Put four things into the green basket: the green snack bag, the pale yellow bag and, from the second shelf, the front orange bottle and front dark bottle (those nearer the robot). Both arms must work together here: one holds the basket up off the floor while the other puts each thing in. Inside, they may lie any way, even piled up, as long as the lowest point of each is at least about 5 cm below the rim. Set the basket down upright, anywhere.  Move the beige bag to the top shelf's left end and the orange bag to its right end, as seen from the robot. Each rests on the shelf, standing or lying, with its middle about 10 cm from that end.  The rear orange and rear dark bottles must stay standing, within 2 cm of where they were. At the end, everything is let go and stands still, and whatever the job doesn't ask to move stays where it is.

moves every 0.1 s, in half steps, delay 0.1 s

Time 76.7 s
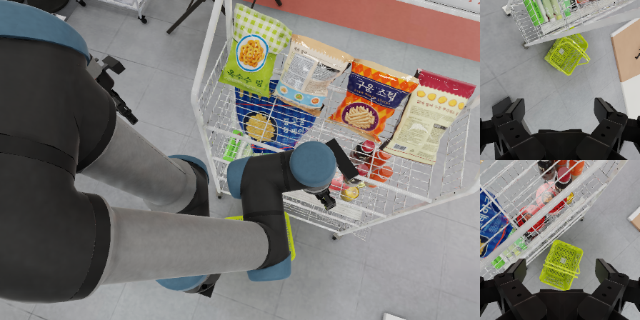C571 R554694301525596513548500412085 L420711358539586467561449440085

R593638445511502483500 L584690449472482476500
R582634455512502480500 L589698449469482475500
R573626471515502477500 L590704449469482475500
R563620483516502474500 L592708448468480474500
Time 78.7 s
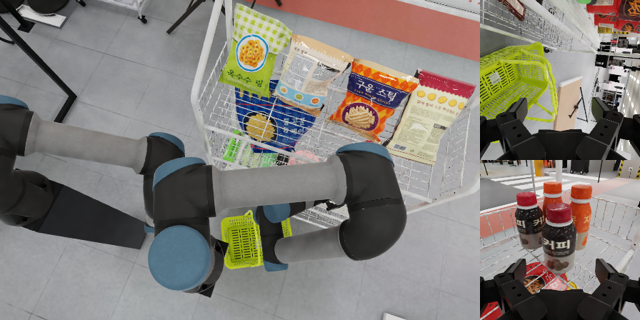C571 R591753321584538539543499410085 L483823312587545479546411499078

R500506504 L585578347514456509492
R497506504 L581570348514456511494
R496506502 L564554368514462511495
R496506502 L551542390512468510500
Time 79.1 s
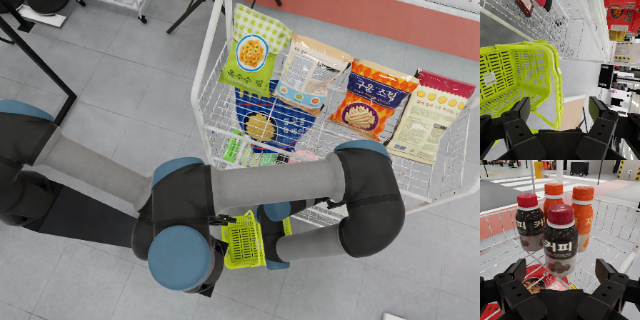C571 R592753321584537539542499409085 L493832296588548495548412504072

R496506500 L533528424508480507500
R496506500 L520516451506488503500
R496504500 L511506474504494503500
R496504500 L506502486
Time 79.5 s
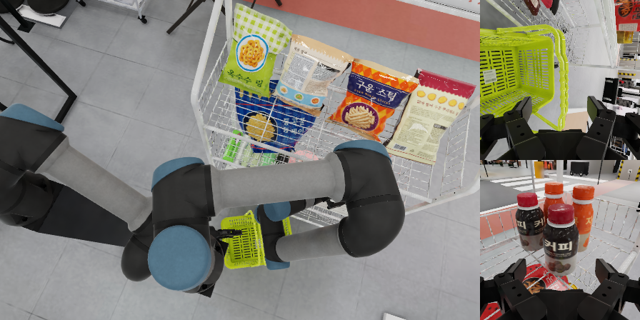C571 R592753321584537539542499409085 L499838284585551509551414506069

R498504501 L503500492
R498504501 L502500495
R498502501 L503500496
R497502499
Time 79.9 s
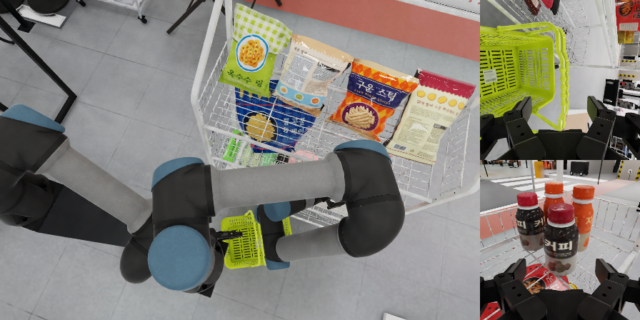C571 R592753321584537539542499409085 L500838283585552510551414506069

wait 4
R513504507 L520508499
R530506514 L536518499
R550510523 L568536501500500500492
R568510530 L593552506500498500492
R577510535 L597556508500498500487
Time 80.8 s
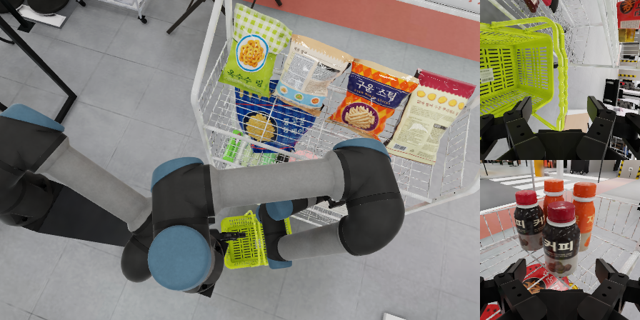C571 R593754322584538539542500409085 L503839282585551510551414506069

R580508537 L593554510500498500487
R577506536 L581546512500500500487
R571504533 L570540513500500500490
R554502526502500499460 L560536512500500500488
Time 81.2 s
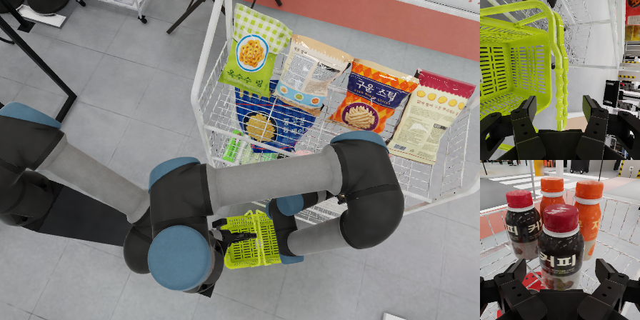C571 R603757326584538539542500409085 L516845282585551510551414506057

R536498517502500499460 L554532513501500502490
R522496511502500499460 L542528512501500502490
R513494507 L535524511501500502492
R510492506499500498460 L522518511501500502460
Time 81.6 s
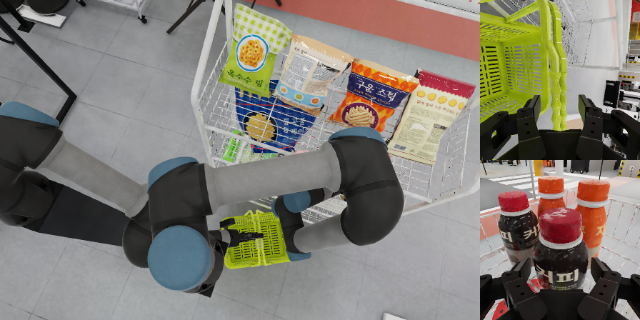C571 R607757329584538539542500409067 L524849283585551510551414506047

R507492505499500498460 L512514510501500502460
R506492503499500498460 L504510507500500500460
R505492502499500498460 L497510508500500500460
R505494502499500498460 L495508507500500500467
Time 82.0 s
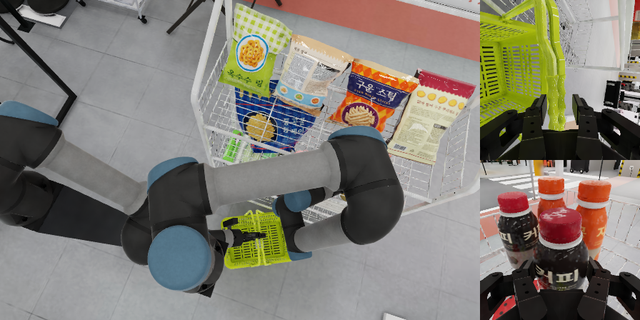C571 R608757329584538539542500409058 L527850283585551510551414506033

R504494503 L495508507500500500481
R504494503 L494506505501500502488
R504494503 L494506505501500502488
R504494503 L494506505501500502488
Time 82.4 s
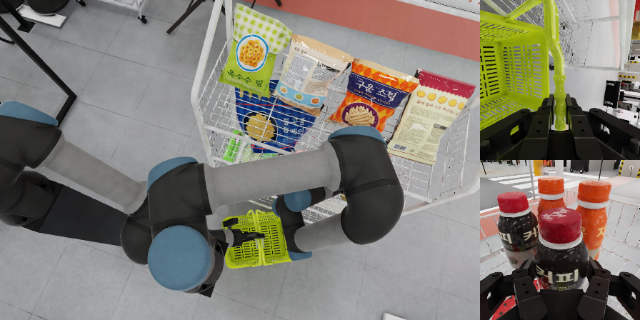C571 R608757329584538539542500409058 L527850283585551510551414506013

R504494503 L494504505
R504494503 L496504505
R503494501 L496504505
R503496501 L496504505
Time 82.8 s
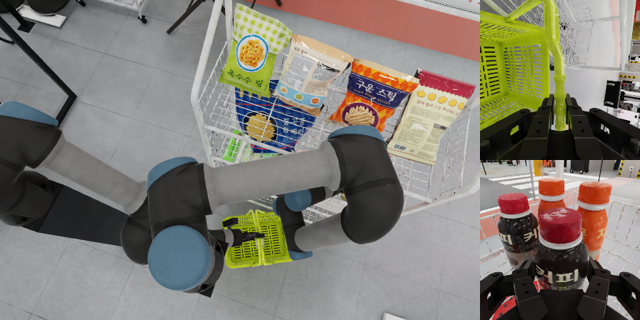C571 R608757329584538539542500409058 L527850284585551510551414506013

L496504505
L496504505
L496504505
L496504505
L497504504
L499502503
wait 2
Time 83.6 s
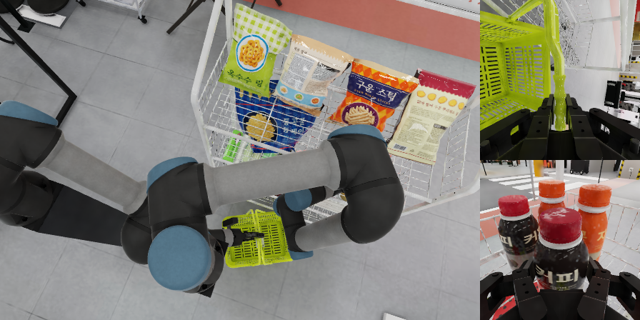C571 R609756329584538539542499409058 L526851284585552510551414506013

hold
R487484493 L498488501501502497490
R475468486 L500476500500506496490
R441462472 L503450496500516491490
R412462456 L508426494499526489490
R406470454 L515414490498536483490
R409478455 L519408485497544481490
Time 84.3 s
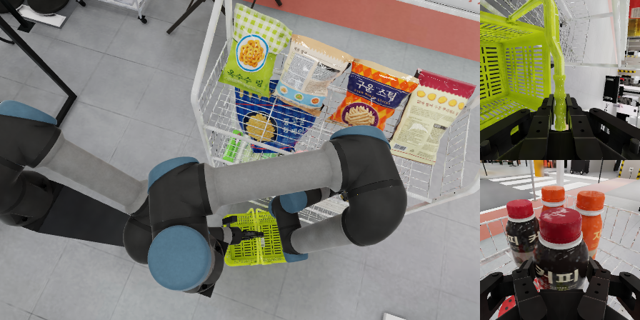C571 R603753327584538539542499409058 L526847284586550505550413503013

R431488466 L525412483497548477490
R452494477 L527416482497552477490
R472500485 L525428483498546479490
R485502492 L522438486499540480490
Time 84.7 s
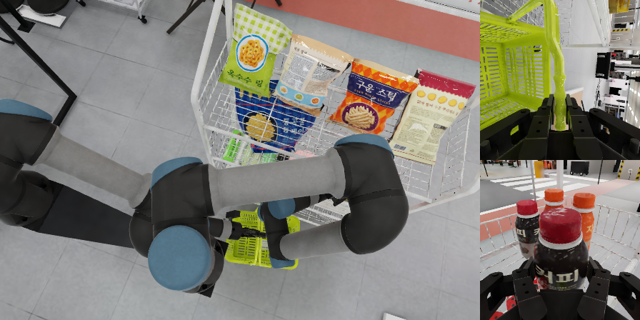C571 R594750323584537539542499409058 L528838283589543488543410495013

R490504494 L519452488499528485490
R494506497 L516464492499516489490
R494506497 L512474494498508492490
R494506497 L511480494499504494490
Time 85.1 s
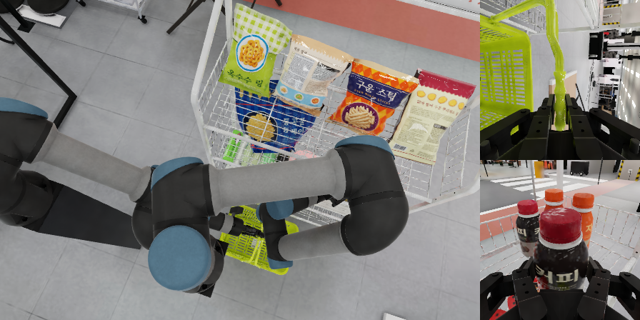C571 R593750322584537539542499409058 L529833282589539476537408490013

R494506497 L511484494
R494506497 L509486495
R495506498 L507488496
R495504498 L507490496
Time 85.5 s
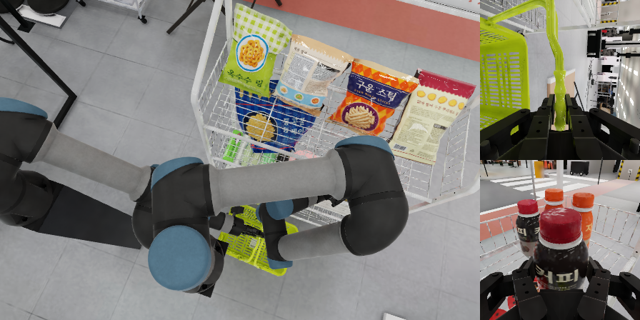C571 R593750322584537539542499409058 L529832282589537475536407490013

R496504497 L505490497
L505490497
L505492497
L505492497
L505492497
R495490482 L505492497
R493480465499498498490 L505492497
R486460426496496497490 L505492497
R482440392495494494490 L504494498
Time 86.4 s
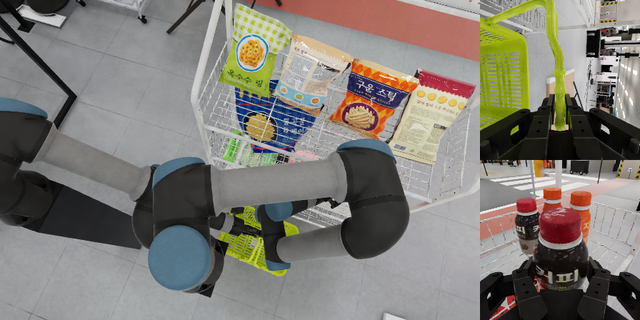C571 R592750320584538539543499410058 L530832281589537475535407490013

R475430353492494493490 L504494498
R470426326489492492490 L504496498
R467448314488492495490 L504496498
R464472309486492498490 L504498498
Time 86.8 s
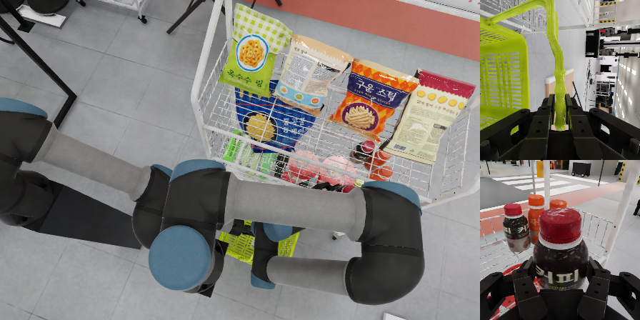C571 R590743304584537540545495411058 L530831281590536475535407490013

R468536334488494506490
R471590357488494511490
R480644405490496516490
R485684445493498522490
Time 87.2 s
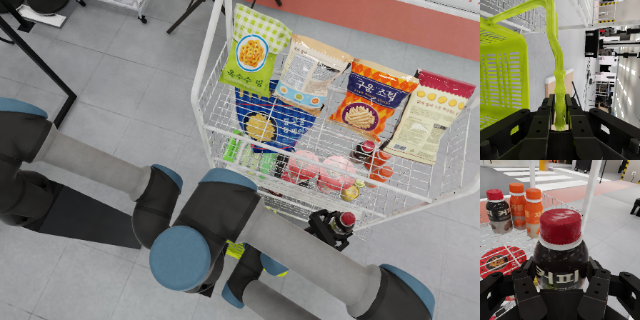C571 R586745283582542540548491413058 L530831281590536475535407490013

R489708483492496524490
R491722509494494528490
R487728523492488531490
R483730532489482535490
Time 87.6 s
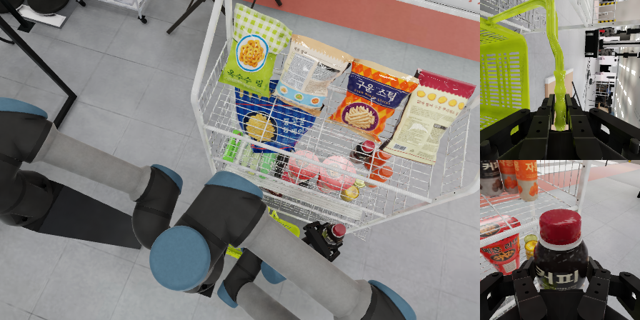C571 R584769278577550540550493414058 L530831281590536475535407490013

R473730534485474540490
R463730533480468544490
R449726527477456550490
R439720521472448555490
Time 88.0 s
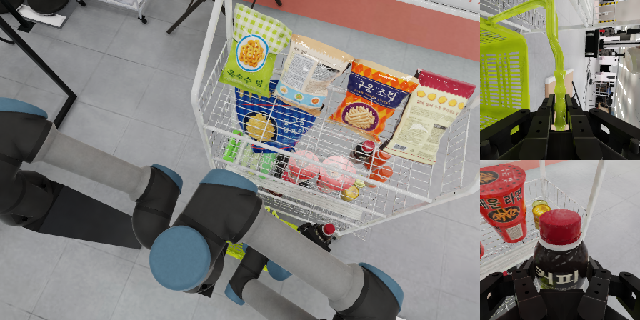C571 R582796282564564543558497419058 L530831281590536475535407490013

R427702511471438558490
R419684504468432560490
R414658495467426558490
R412636487467424558490
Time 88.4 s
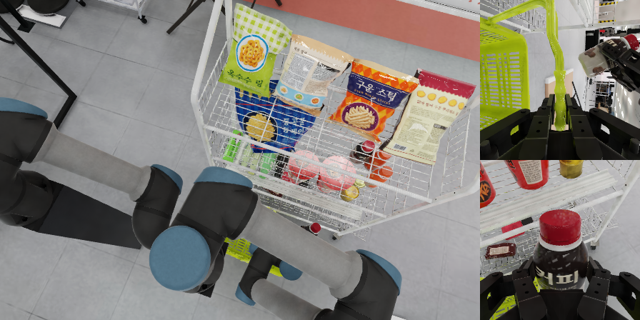C571 R574819284540580546573503432058 L530831281590536475535407490013

R411614481469422557490
R410600475468422555490
R413590471470420554490
R414586468470420554490
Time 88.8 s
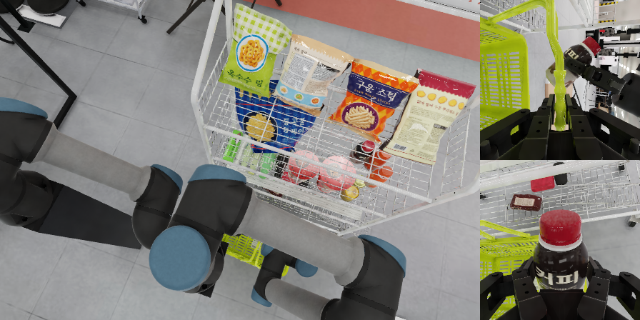C571 R561838282500592540590517460058 L530831281590536475535407490013

R411596472470424551490
R411608476473430548490
R415624488478446536490
R416636499484462526490
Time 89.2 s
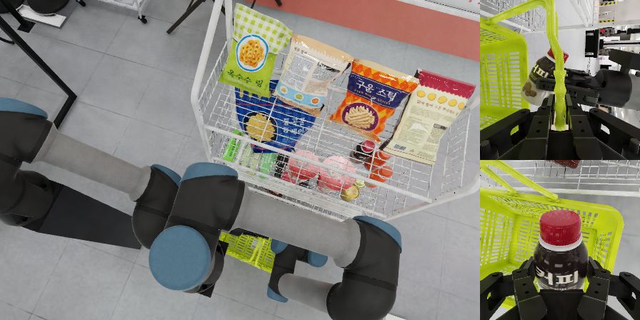C571 R550850279470592524593534486058 L530831281590536475535407490013

R423644508490476516490
R429650515496486509490
R448640513498492505490
R465628511
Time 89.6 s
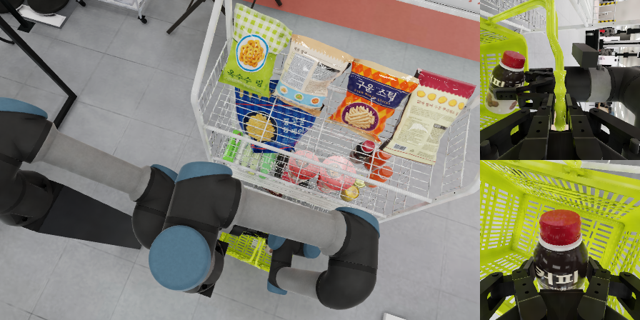C571 R540867279460590515591542495058 L530831281590536474535407490013

R486614507
R499604503
R509592500
R515582499
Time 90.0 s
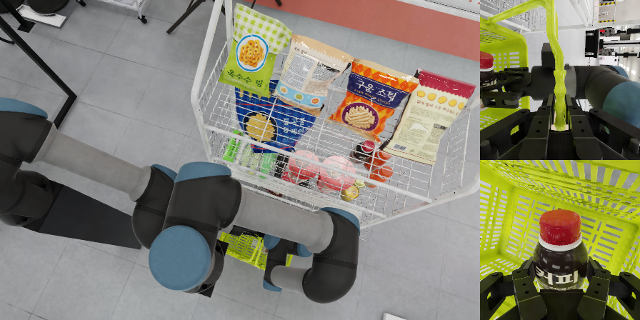C571 R537881280459590514591542496058 L530831281590536474535407490013

R512558498
R509538500
R504520500
R504510500
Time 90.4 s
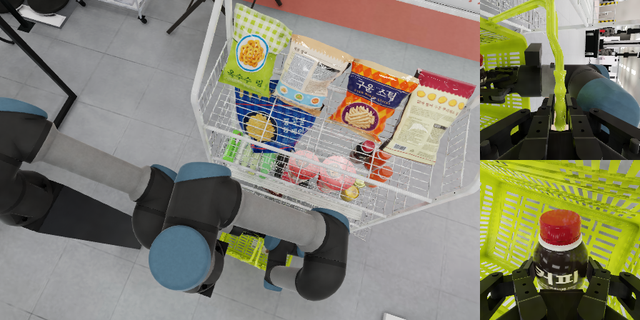C571 R539889280458590514590542496058 L530831281590536475535407490013

R504504500
R504502500
R504500500
hold
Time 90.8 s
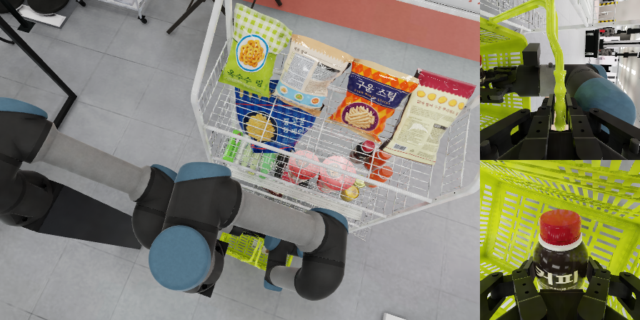C571 R539890280458590514590543496058 L530831281590536474535407490013

hold
R503500501499500498518
R503500501499500498518
R503500501499500498518
R503500501500500500518
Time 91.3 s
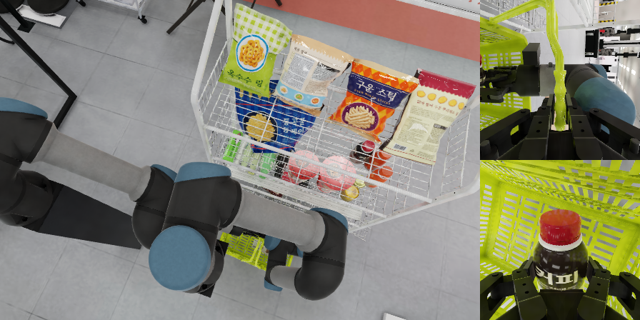C571 R539890280459590514591542496059 L530831281590536474535407490013

R500500500500500500517
hold
hold
hold
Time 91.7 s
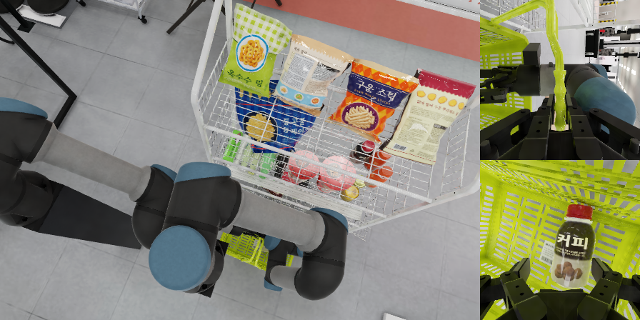C571 R539890280459590514591542496076 L530831281590536475535407490013

hold
hold
hold
hold
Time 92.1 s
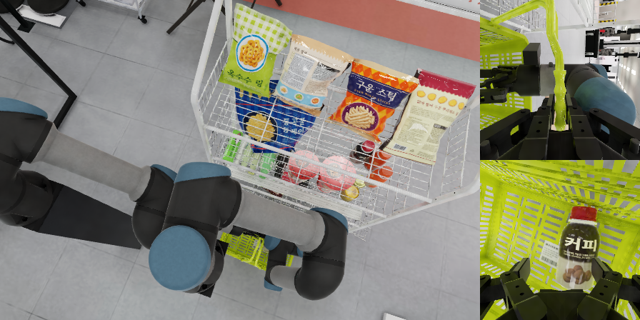C571 R539890280459590514591542496076 L530831281590536475535407490013

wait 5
R495478503
R490458503
R488418502
R490386503
R515348494
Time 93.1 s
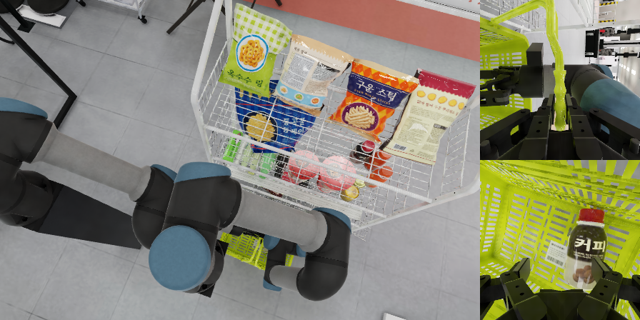C571 R537885280458590514590543496076 L530831281590536475535407490013

R540322486
R571304481501502497500
R595296480503504494500
R619296486507510487500
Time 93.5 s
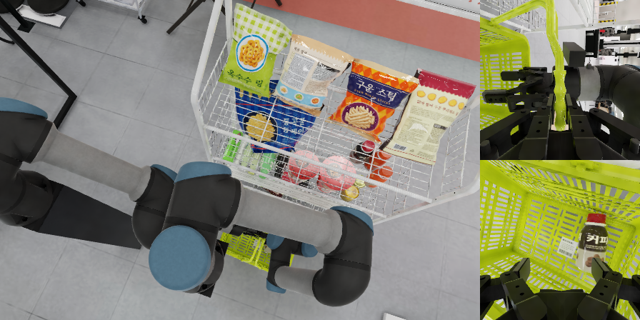C571 R540866279458590514590543496076 L530831281590536475535407490013

R635300491510514481500
R648304499515520477500
R656308505517522473500
R659310507518524470500
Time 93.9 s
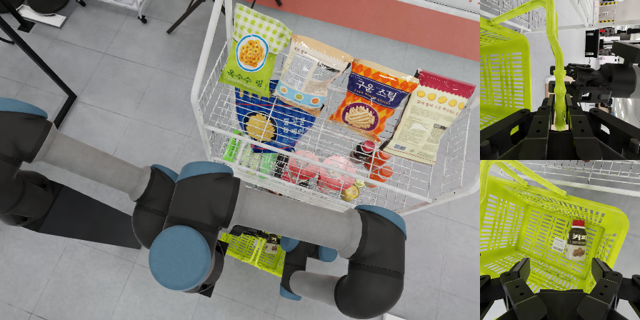C571 R555842278465591520593537493076 L530831281590536475535407490013

R662310508520526469500
R657306507520528469500
R649300506522530468500
R629288501522534468500
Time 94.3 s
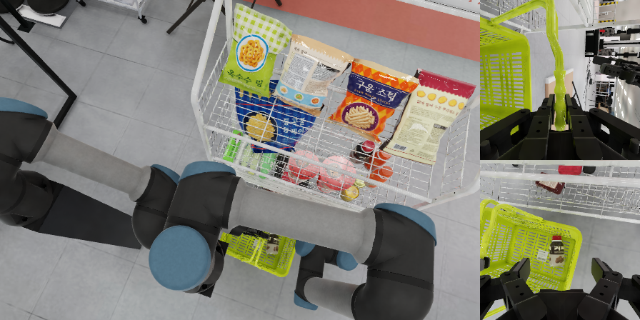C571 R572823279477593529595528487076 L530831281590536475535407490013

R609278497523536470500
R567270490521540471500
R532264483520544474500
R482268473520546478500
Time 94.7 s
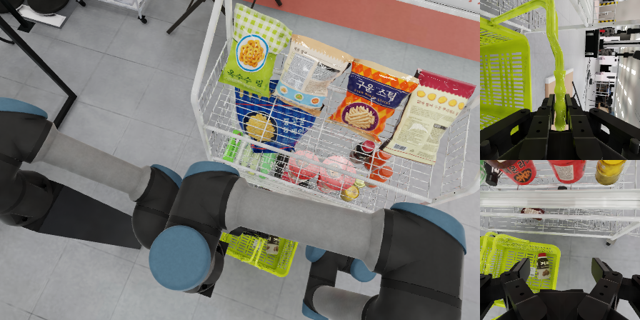C571 R587798280493591540595518476076 L530831281590536475535407490013

R445276468518548482500
R406288466519548485506
R379300466519548488506
R385310492528550481509
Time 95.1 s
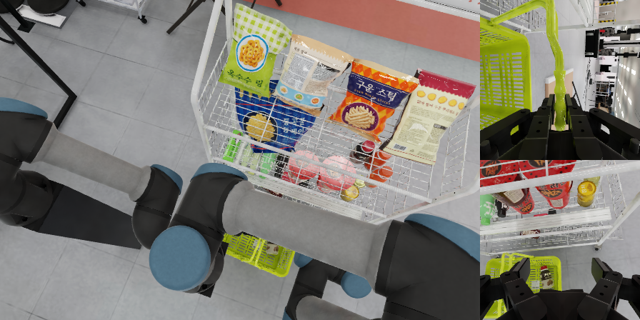C571 R584771276509588547590513459076 L530831281590536475535407490013

R400316516536552474509
R478358561544542464505
R551398598548532455500
R615448618547520451500
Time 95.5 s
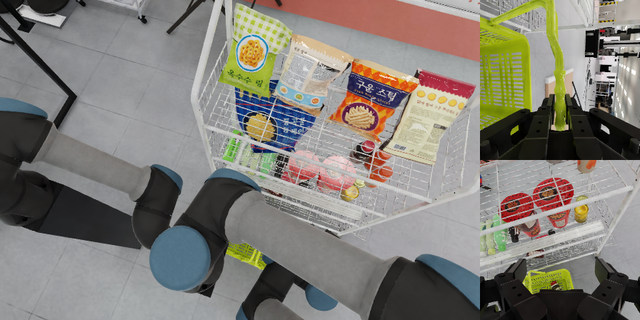C571 R571747277529578556580511442084 L530831281590536475535407490013

R654486632544510450500
R673512638540502452500
R681528640539498453500
R673534638534494457500
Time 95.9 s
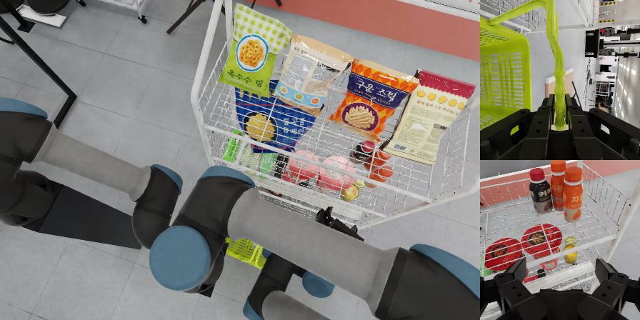C571 R588744291548559565578506438085 L530831281590536475535407490013

R664536633532494461500
R630530615524494472500
R601524599517496480500
R563514569510498488500
